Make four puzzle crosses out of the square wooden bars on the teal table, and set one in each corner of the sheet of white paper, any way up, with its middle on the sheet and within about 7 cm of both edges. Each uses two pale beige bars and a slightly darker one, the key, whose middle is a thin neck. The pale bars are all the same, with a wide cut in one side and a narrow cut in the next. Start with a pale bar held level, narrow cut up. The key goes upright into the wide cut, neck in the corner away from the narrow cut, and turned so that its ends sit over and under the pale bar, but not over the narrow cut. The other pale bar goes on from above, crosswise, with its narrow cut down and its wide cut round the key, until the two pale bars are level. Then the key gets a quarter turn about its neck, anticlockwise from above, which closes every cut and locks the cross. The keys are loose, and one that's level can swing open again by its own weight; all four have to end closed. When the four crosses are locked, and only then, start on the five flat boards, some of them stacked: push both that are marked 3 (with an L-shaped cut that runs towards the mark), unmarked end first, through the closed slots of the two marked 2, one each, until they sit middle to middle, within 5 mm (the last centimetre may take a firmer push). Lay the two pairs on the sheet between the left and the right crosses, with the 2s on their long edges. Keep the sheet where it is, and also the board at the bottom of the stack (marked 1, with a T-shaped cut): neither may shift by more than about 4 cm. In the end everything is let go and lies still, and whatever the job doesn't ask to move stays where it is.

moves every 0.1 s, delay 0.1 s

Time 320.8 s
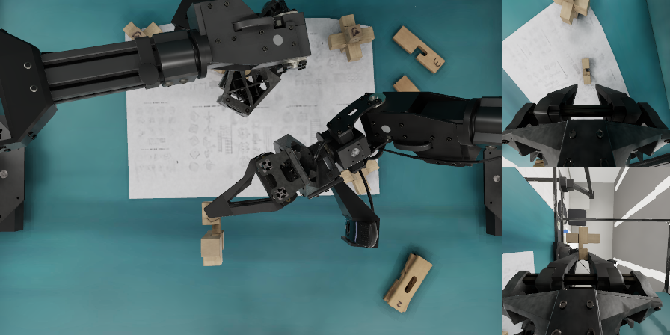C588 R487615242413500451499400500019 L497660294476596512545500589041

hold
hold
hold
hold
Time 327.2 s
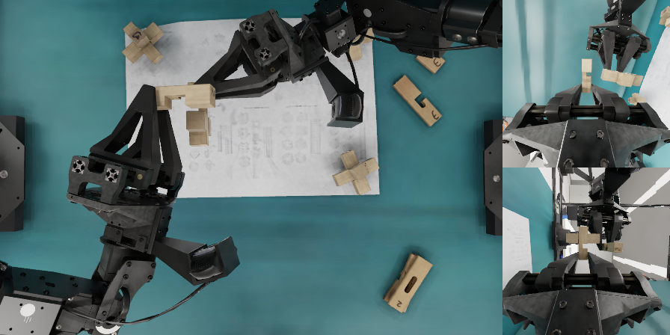C588 R484615275413500451500400500019 L476601273526497597518598498019

hold
hold
R500500502
hold
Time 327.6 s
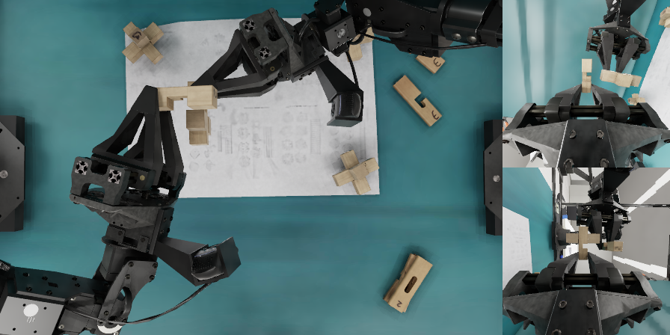C588 R484615276413500451500400501019 L476601273526497597518598499019

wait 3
L501502499500499499490
L502505497
L501507498
L501508498
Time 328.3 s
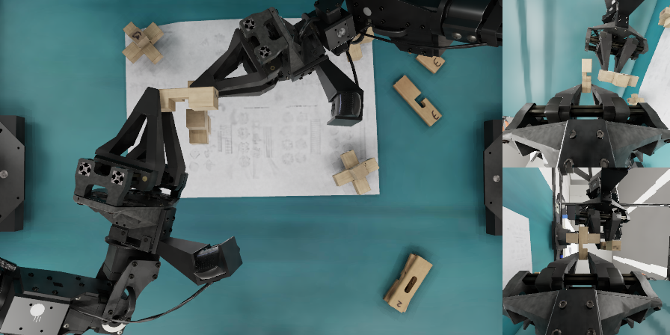C588 R484615276413500451500400501019 L477603273525496597518598499019

L500509499
L500510499
L500510499
L499510499
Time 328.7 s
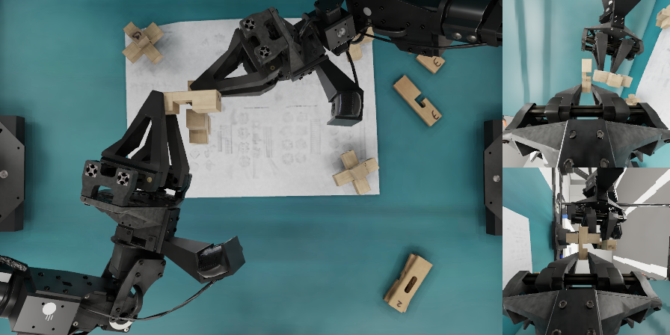C588 R484615276413500451500400501019 L477605273525496597519598499019

L500507500
L500505500
L503503500
L505502500
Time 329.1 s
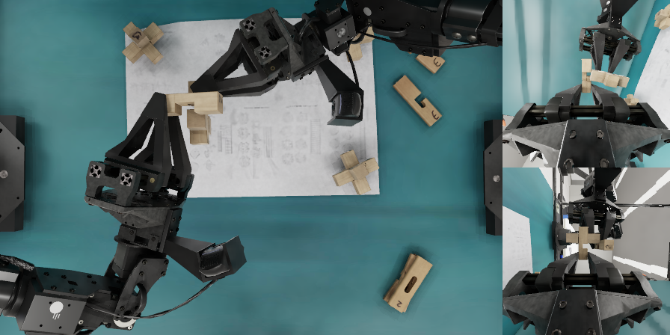C588 R484616276413500451499400500019 L477607273525496597520598499019

L506502500
L507501500
L506501500
L505501501
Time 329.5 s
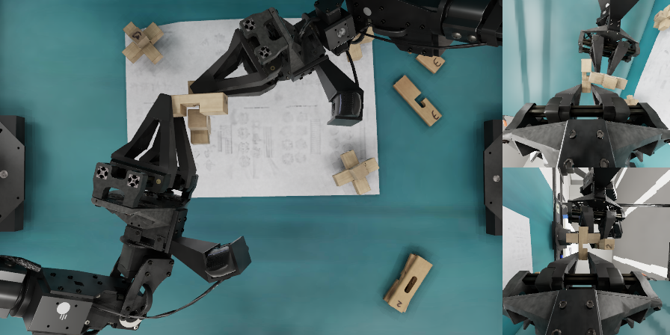C588 R484616276413500451499400500019 L479607272525495597519598500019

L503502501
L502504500
L501505500
L500506500499500502490
L500506500499500505490
L500506500499500507490
L500506500499500509490
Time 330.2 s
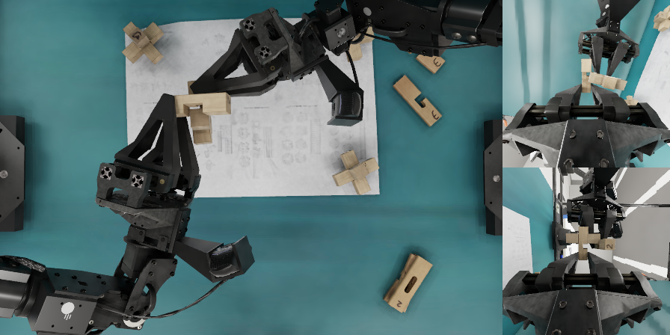C588 R484616276413500451499400500019 L479607272525495597519598500019

L499505500499500509490
R500498500 L499505500498500507490
R500498500 L499506500498500505490
R500498500 L499506500498500504490
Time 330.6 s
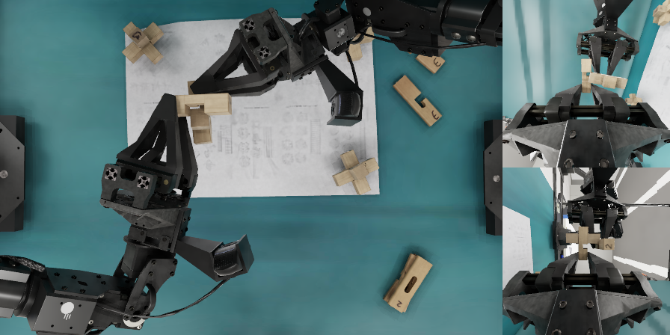C588 R484616276413501451499400500019 L480607272525495597513599501019

R500498500 L499506500498500503490
L499506500498500503490
L499506500498500503490
L499506500498500503490
L499506500498500503490
L499506500498500503490
L499506500498500503490
L499506500498500503490
L499506500498500503490
L499506500498500503490
L502503500498497499490
L504500500498494495490
L505500500499495496490
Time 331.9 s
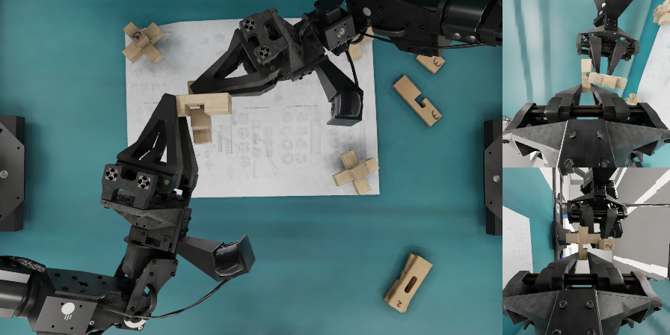C588 R484616276413500451500400501019 L480607272523495597514599501019

L505501500499497498490
L503503500
L502505500
L501506499498501501490
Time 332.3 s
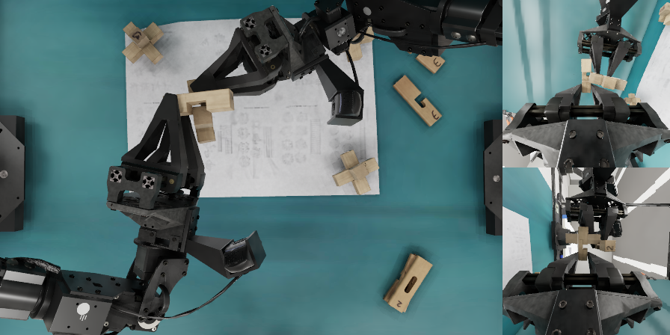C588 R484616276413500451500400501019 L480607272519495598517599502019

L500506499498501503490
L500507499498501505490
L500506500498501507490
L499506500498501508490
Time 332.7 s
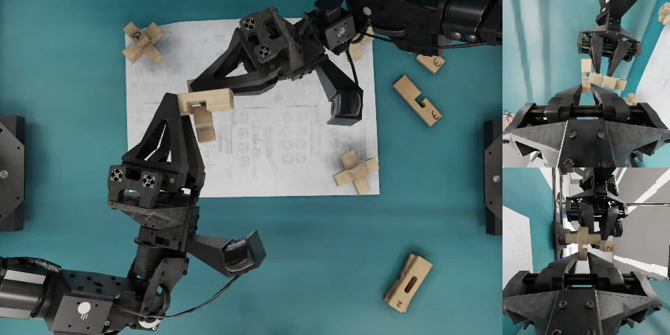C588 R484616276413500451499400501019 L480607273519495598516599502019

L499505499498501509490
L499505499498500507490
L499506499498500505490
L499505499498500504490
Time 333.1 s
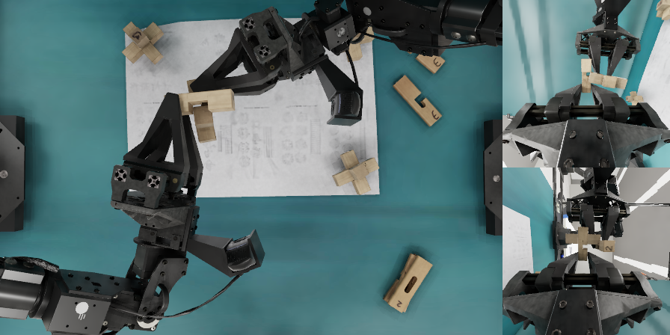C588 R484616276413501451499400500019 L480607273520496598511599502019

L499506499497500504490
L499506499497500503490
L499505499497500503490
L499505499498500503490
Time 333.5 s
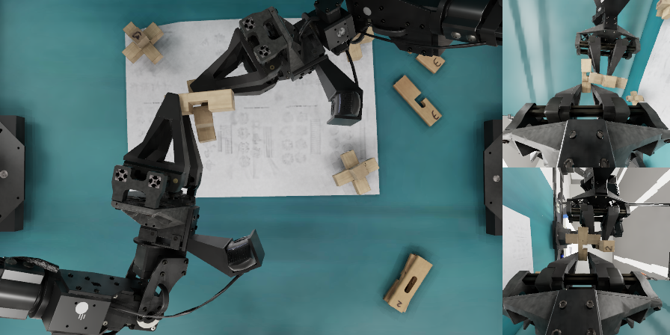C588 R484616276413501451499400501019 L480607273520496598510599502019

L499505499498500503490
L499505499497500503490
L499505499497500503490
L499505499497500503490
L499506499497500503490
L499505499498500503490
L501503500497496499490
L503500500497492494490
L504501500498493496490
L504502500498496498490
L503503501
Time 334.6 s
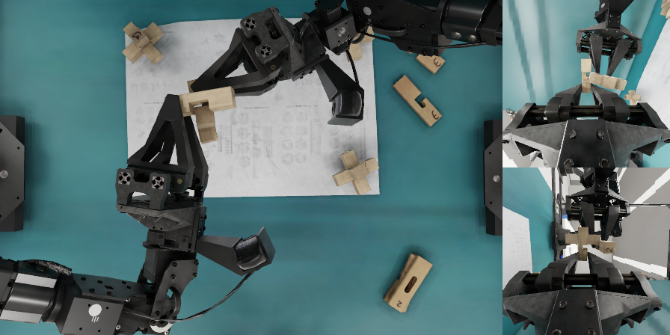C588 R484615276413500451500400501019 L481606272513497599514599501019

L502504500
L501505499499501501490
L500506499499501503490
L500506499498501504490
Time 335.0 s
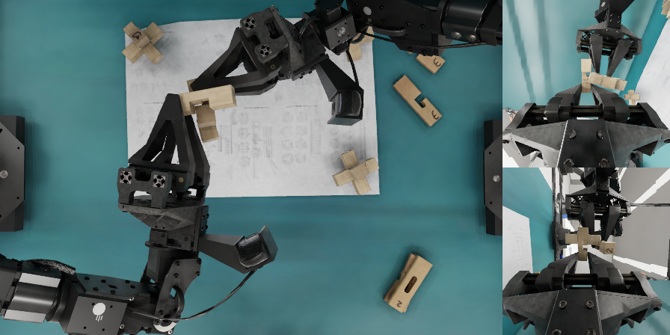C588 R484616276413500451499400501019 L481607272512497599514599501019

L500506499498501507490
L500506499498501508490
L500505499497501509490
L500505499497501507490
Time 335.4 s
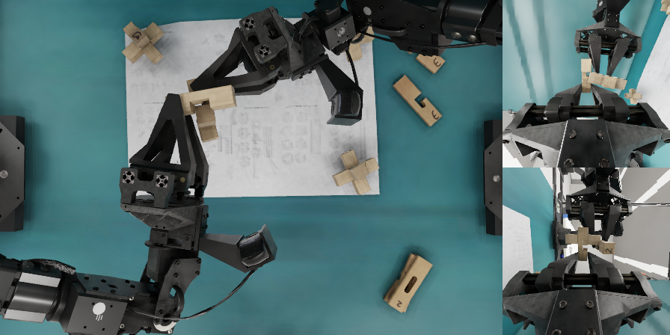C588 R484616276413501451499400500019 L481607273513497599510599501019

L499505499497501505490
L500505499497501503490
L499505499497501503490
L499505499498500503490
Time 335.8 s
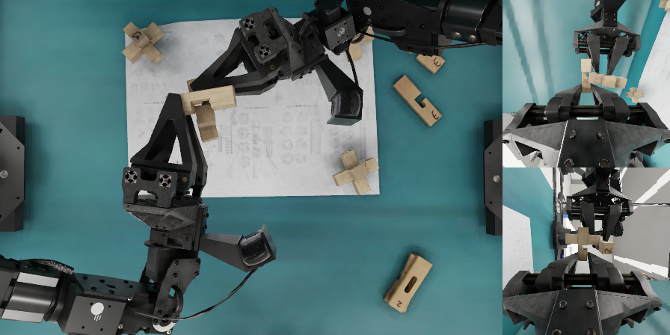C588 R484616276413500451499400501019 L481607273513498599507600501019

L500505499498501502490
L500505499498501502490
L499505499498500503490
L499505499498500503490
L500505499498501502490
L500505499498501502490
L499505499498500503490
L499505499498500503490
L500505499498501502490
L500502499498499504490
L500499498498498506490
L501500499497498508490
L501502500496499510490
L501505500496499509490
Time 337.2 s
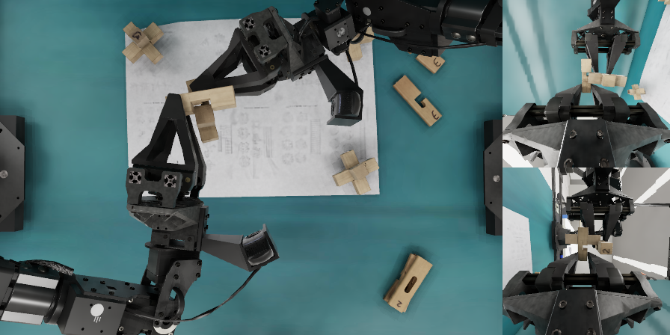C588 R483616276413500451500400501019 L481606272512499599501600501019

L500507500496499507490
L500507496494495503490
L499506492493491500490
R500503500 L500505492489492498490
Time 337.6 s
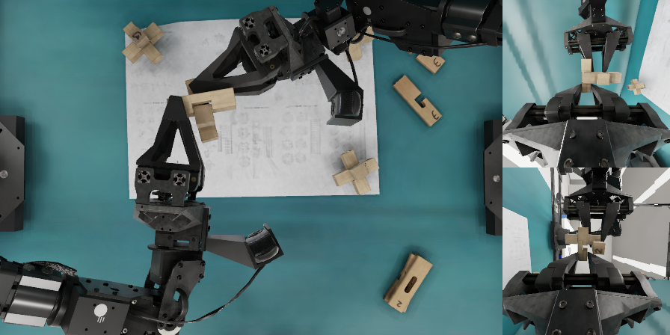C588 R483615276413499451500400501019 L481608272508504600494600497019

R501505501 L501504493486496496490
R501505501 L502505496482499494490
R501505502 L501507498478499493490
R500504503 L501508498483500494490
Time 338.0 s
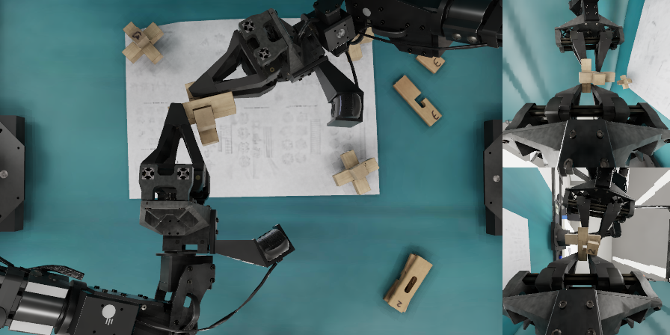C588 R483615275413500450500400500019 L480611270502522598499598478019

R500503503 L501510498490500496490
R500502503 L501511497495501499490
R500501503 L500511498496501500490
R500500503 L501510498497501500490
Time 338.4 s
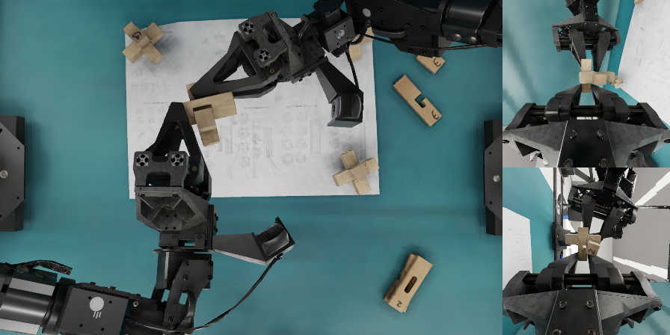C588 R484616275413501450499400500019 L480612271502528596503596472019

R500500503 L500509498497501501490
R500498503 L500508497497501501490
R500499502 L501508497497501502490
R500499502 L501508497497501502490
L501507496497501501490
R500499501 L500508497497501502490
L500508497497501502490
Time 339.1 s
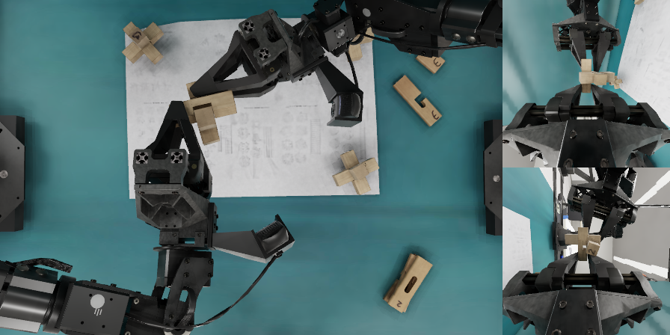C588 R484616275413501451499400500019 L480612271502528596504596472019

L501507496497502501490
L501507496497502501490
L501508496497502502490
L501508495497502502490
L501508495497502502490
L499504501498499502490
L498500507499496501490
L498500509499496501490
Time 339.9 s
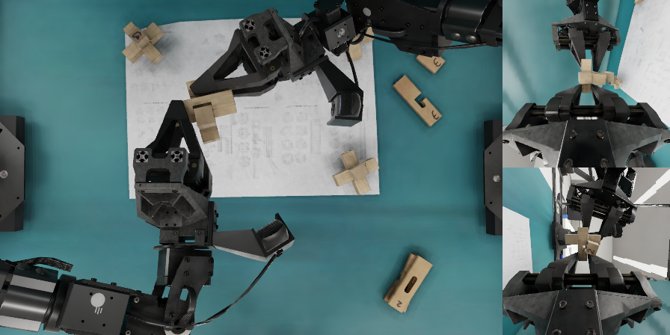C588 R484616276413500451500400501019 L480612271502528596504596472019

L498502509498497501490
R500501496 L498503506499498502490
R500501495 L498504505501499502490
R500501495 L497503503507499505490
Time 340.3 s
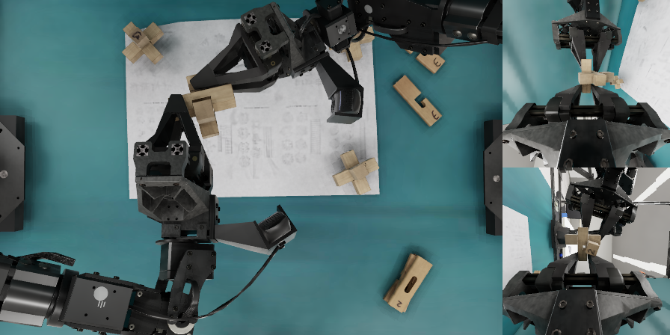C588 R484615277412499452500400501019 L480612273500527596505596473019

R500501495 L497503502513499508490
R500501494 L496503497515499509490
R499500495 L496503494515499509490
R499500496 L497502494511500507490
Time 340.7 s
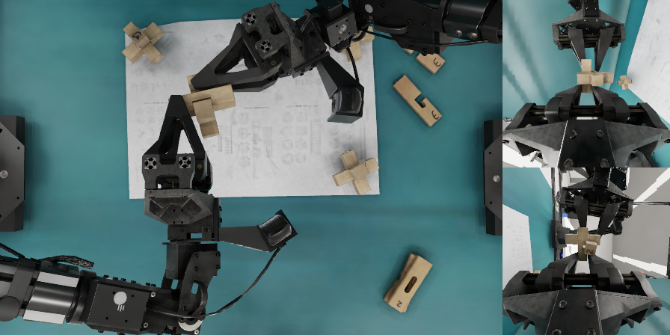C588 R484615277412500452500400501019 L480612272498511599497599489019

R500500497 L497502496508500506490
L498505498505500503490
L498508499503499501490
L499508499
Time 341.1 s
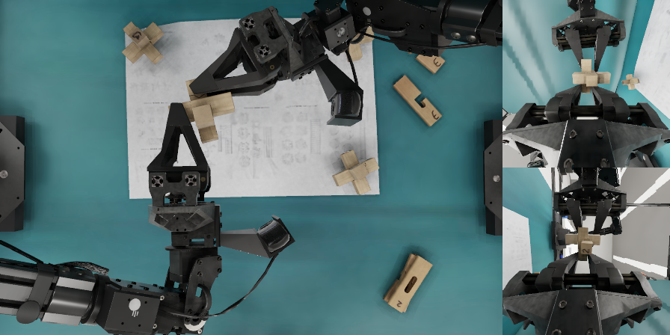C588 R483615276413500451500400501019 L480613271499503600494600497019

L499507499501500498490
L499504499
L499502499
hold
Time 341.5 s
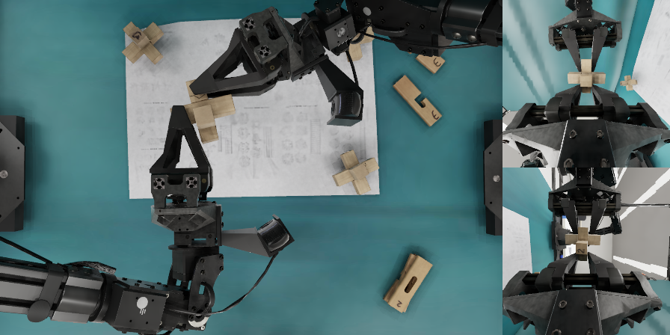C588 R483615276413500451500400501019 L480615271498502600496600498019

hold
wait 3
L499501500499499500514
L499501500499499500512
L499500500500499500510
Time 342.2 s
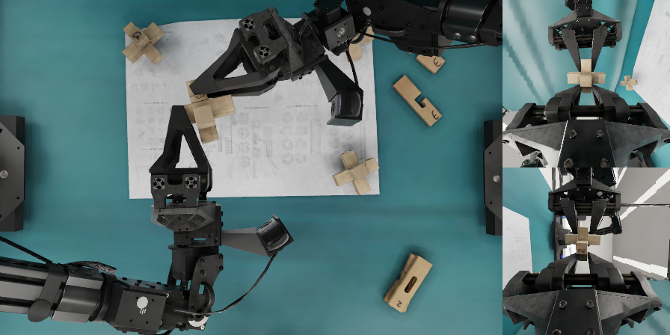C588 R483615276413500451500400501019 L480616271498502600495600497029

hold
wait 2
L499498487496499501500
L497498473491498502500
L486499486473497502500
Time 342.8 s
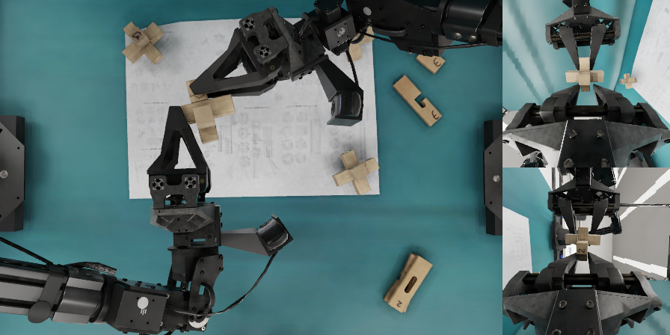C588 R483615276413500451500400501019 L479616268495506600493600494029

L476499506457496502500
L471494517447498497507
L470494517445500493507
L479495505447505487500
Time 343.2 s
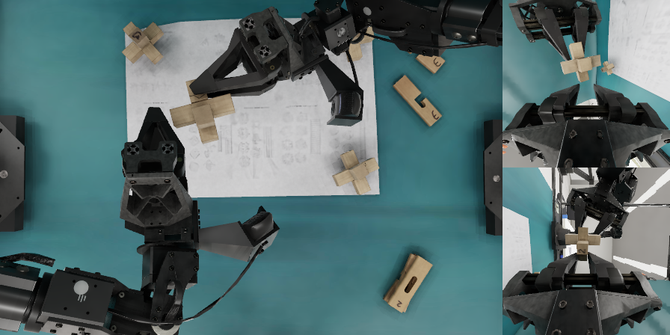C588 R483615276413500451500400501019 L470616271493558581490581442035

L487495494448508482500
L502490487451510475500
L513484485453510470500
R500499500501508499490 L525472490460508463500
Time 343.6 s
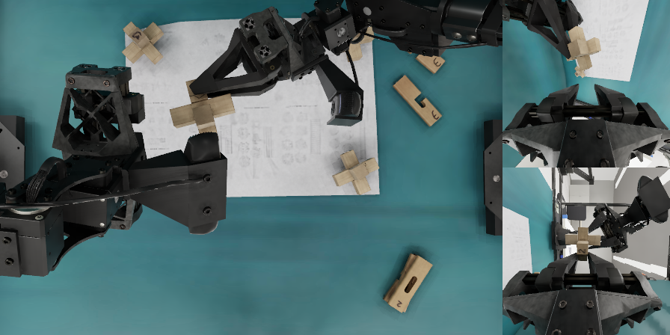C588 R483615276413500451500400501019 L468615269512591540495541409035

R501498500502517498490 L534462497465505459500
R501496498502520497490 L535470502476502465500
R501498496501519497490 L533482505485499473500
R500500497499512498490 L521492501493500485500
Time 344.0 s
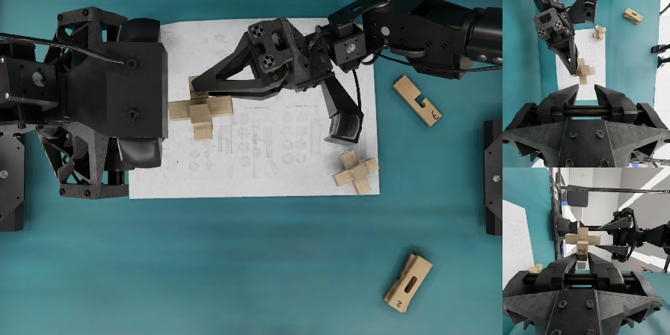C588 R484614276404503471497400498019 L479605269552585502499502400035

R500502499499505498490 L511495499497500493500
R500502500 L505497499499501497500
L503498499
L503498500
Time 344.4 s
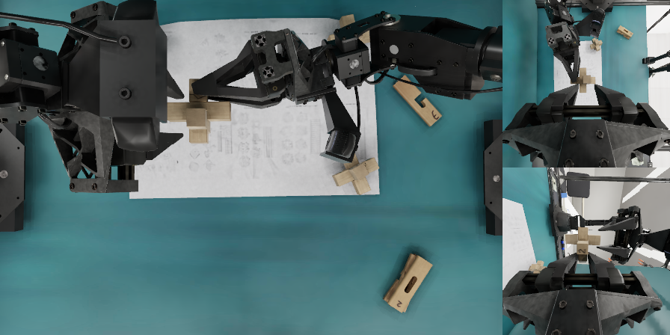C588 R484614276403504475496400498019 L481605268556583500499500400035

R500502500 L503497500
R500502500 L503498500
L502498500
hold
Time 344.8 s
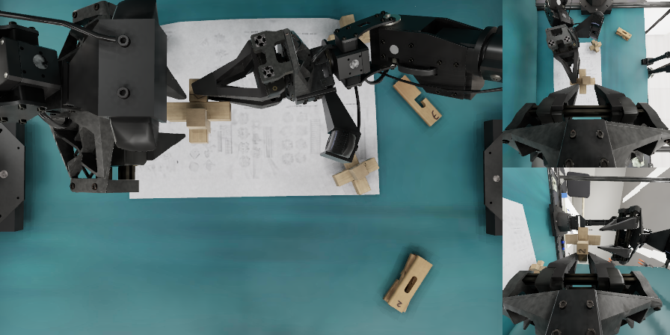C588 R484614276403504475496400498019 L482604268557582499499500400035

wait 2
L503504500500499499500
L507507501
L509512501
L509516500
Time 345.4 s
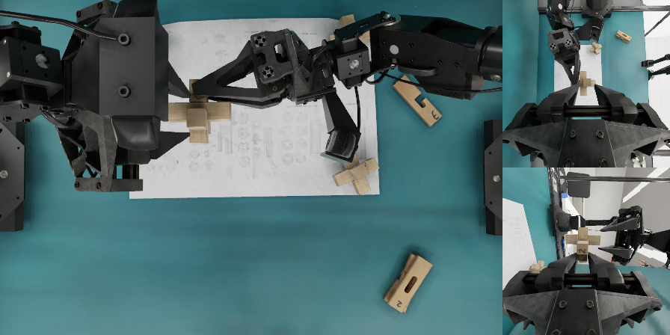C588 R484614276403504475496400499019 L484605269559581500499500400035

L507515499
L506512499
L504509498
L503508497
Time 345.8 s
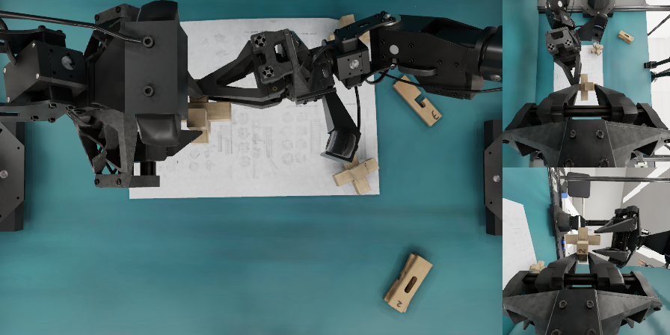C588 R484614276403504475496400499019 L486608269559581500500500400035

L501506497
L501506497
L501505497
L500504497
L500504497
L500504497
L500503497
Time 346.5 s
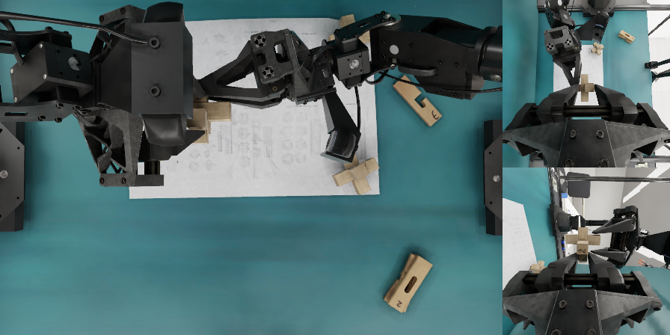C588 R484614276403504475496400499019 L486609269559581500500500400035

L500503498
hold
hold
hold
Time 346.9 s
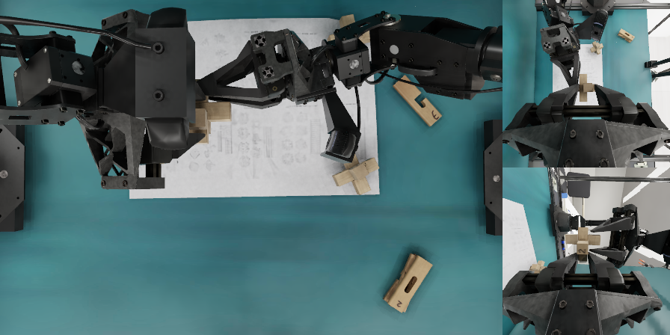C588 R484614276403504475496400499019 L486610269558581499500500400035

hold
L500500500500500500465
L500500500500500500465
L500500500500500500478
L500500500500500500482
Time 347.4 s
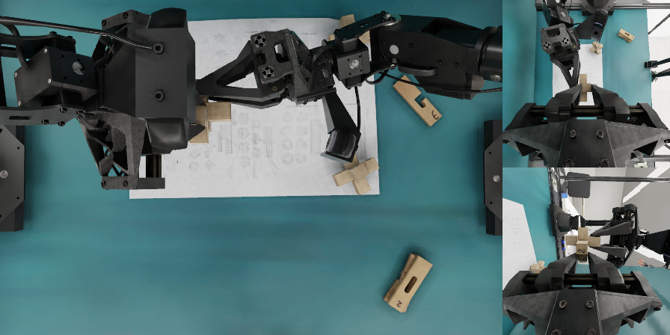C588 R484614276403504475496400499019 L486610269558582499500500400019

L500500500500500500482
L500500500500500500482
L500501500500499500490
L500502500
L501502500500491500490
L501502501500484500490
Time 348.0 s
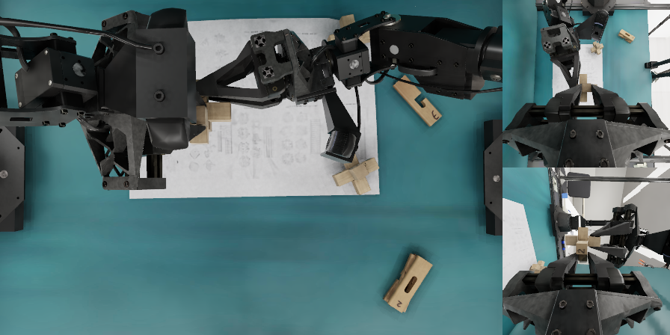C588 R484614276403505475496400498019 L487610269558581502504499400019

L500501501501475500490
L500501502501469500490
L500500502502464500490
L501500503502460501490
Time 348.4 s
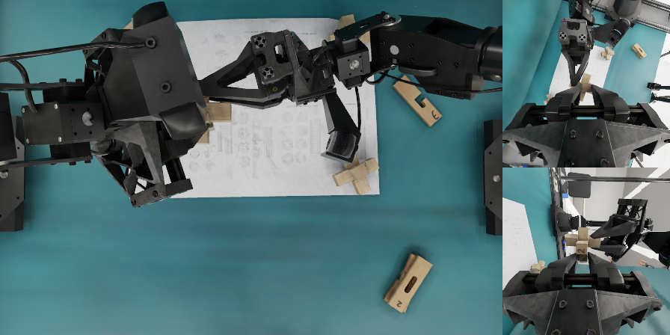C588 R484615276403505475495400498019 L487610269554581522542497410019

L501498503502458501490
R500498500 L500499504502457501490
R500498500 L499498503502457501490
R500498501 L499498502501457502490
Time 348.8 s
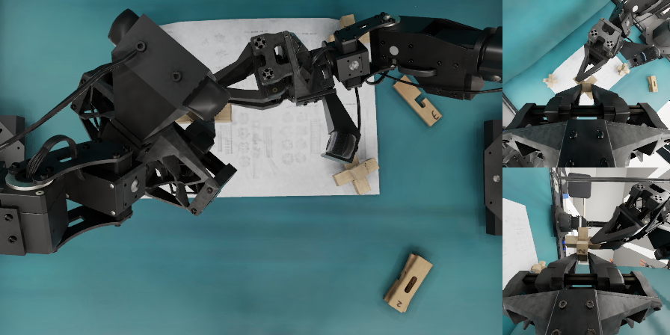C588 R484615276403505474495400499019 L486611270533582547584498445019

L499498502501460501490
L499498502501463501490
L499499501500470501490
R499498501 L499498501500476501490
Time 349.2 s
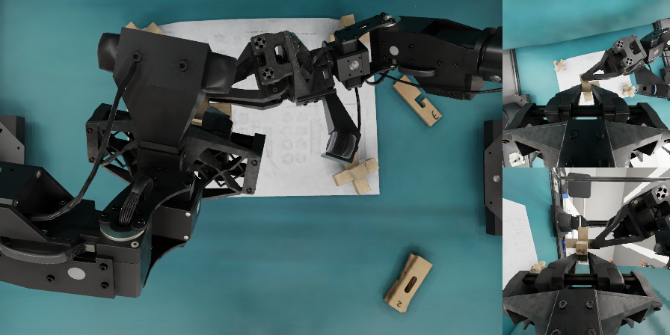C588 R484615276403505475495400499019 L486611271510582557599499484019

L500499500500486500490
L500498500500494500490
L500498500
hold
